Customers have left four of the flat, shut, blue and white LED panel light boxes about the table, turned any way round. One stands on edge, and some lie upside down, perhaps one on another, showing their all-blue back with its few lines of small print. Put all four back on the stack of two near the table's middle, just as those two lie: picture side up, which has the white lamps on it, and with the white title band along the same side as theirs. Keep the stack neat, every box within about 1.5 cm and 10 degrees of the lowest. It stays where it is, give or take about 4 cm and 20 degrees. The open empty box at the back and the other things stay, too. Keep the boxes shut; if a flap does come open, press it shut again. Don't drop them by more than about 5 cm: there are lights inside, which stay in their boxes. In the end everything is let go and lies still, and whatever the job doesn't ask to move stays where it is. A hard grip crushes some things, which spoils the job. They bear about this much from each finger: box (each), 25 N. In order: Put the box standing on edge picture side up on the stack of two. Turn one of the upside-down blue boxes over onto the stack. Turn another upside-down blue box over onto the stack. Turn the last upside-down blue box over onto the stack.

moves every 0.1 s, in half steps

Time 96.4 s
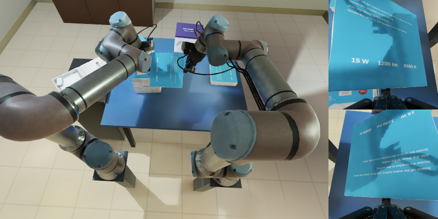C561 R530684415469595508502492600000 L480684416531595507498508400000

R474484530542498499500 L480484527542500499500
R472484532546498501500 L478484530546500499500
R476486526538498499500 L482486525538502499500
R474488530542496499500 L480488527542502499500
R472488530544494499500 L478488530544502499500
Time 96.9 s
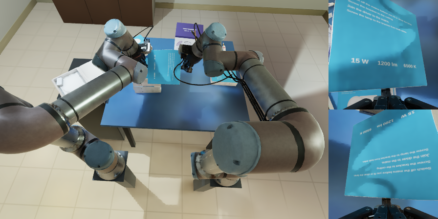C561 R526682419470591528501471596000 L477683420531591527498529404000

R476490526538496499500 L482490525538502499500
R472492530540494499500 L480492529542504501500
R472496532542494499500 L478494530544504501500
R474498528538494499500 L482494527538504501500
R472500530542494499500 L480496529542504501500
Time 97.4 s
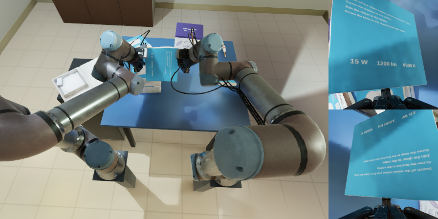C561 R523682424470583546498451587000 L473682424531584545497549413000

R470502532544494497500 L478498532544504501500
R474500526538494497500 L482500525538502501500
R472502528540494497500 L480500527540502503500
R472502530542494497500 L478502530542502503500
R474502526538494497500 L482502525538502503500
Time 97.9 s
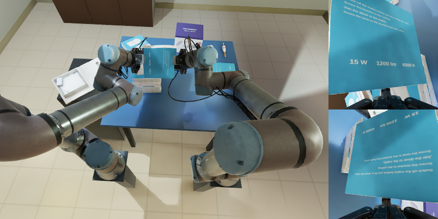C561 R520682429470572562495434575000 L470683429530573562495566425000

R472502530542494497500 L480504527540504503500
R472504530544494497500 L478504530544504503500
R474502526538494497500 L482502525538504503500
R472504528540494497500 L480502527540502503500
R470504530544494497500 L478502530544502505500
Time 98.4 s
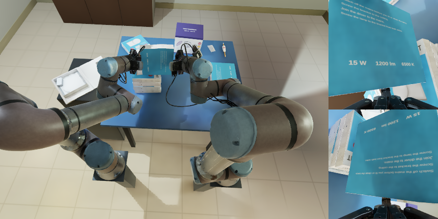C561 R516683434469558575492420559000 L466683433530559575493580441000

R474504526538494499500 L480502525538502503500
R472504528542494499500 L478502528540502505500
R470504528544494497500 L476504530542502505500
R474504526538496497500 L480502525538502503500
R472502528540496497500 L478504528540500505500
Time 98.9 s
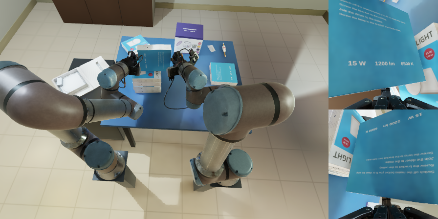C561 R513684438468541585489409540000 L463684438530542586491591459000

R470502530542496497500 L478504528542500505500
R472500528538496497500 L480502525538500505500
R470500530542496497500 L478502528540500505500
R468500532544496497500 L476504530544500505500
R472502528540496497500 L480502525538500505500
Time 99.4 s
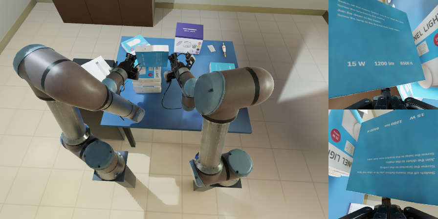C561 R509684443468524592487403520000 L459685442528524593488597479000

R470502528542496497500 L480502529540500505500
R470502530544496497500 L478502530543500507500
R472502528540496497500 L480504527538500505500
R470504528536496497500 L478504530536500505500
R468506530532498498500 L478506530532500506500
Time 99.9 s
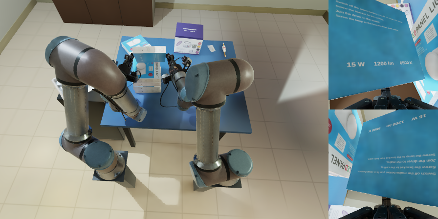C561 R506685448467505594485401500000 L456685446528505596486599499000

R466506532530498498500 L476508532530500506500
R466506534530498498500 L474508534528500506500
R472506528524498498500 L480508527522500504500
R472510528518498499500 L480510527518502503500
R470514528512498499500 L480514529512502501500
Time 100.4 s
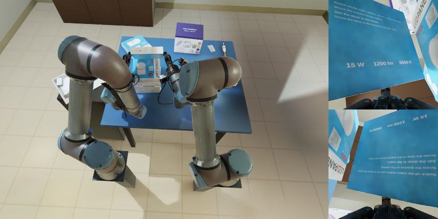C561 R502686452466492594484402486000 L452686451527493596483598512000

R468518528508498499500 L478518532508502501500
R472516524 L482516527
R477522518 L487524519
R483528509 L493530511
R488530495498498500500 L498532496498500500500
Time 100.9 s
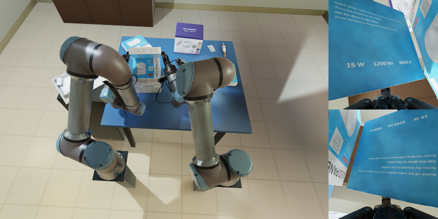C561 R499689456466490594484403484000 L449689454528491596483597514000

R493532482494498500500 L501532484494500500500
R494532470492498501500 L502532474492500501500
R495532464488500501500 L504532466490500499500
R496524470490500501500 L504524472492502499500
R496526470484500499500 L504528474484502499500
